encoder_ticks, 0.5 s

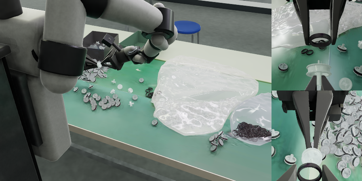R joints -63 25 -92 -66 43 -29 -34, 456 49 147, 2 88 -47, 97 10 23, 23. L joints -24 42 -46 -67 38 -47 -61, 459 97 119, 13 -98 -12, -97 -10 -24, 4. Camera -441 -506 692, 76 34 -55, 41 -91 0
1328,2332,1006,1295,2541,1716,1661,23,1770,2528,1524,1288,2484,1516,1357,4

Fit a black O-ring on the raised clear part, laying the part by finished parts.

1344,2305,1016,1323,2535,1721,1658,13,1770,2528,1524,1288,2484,1516,1357,0
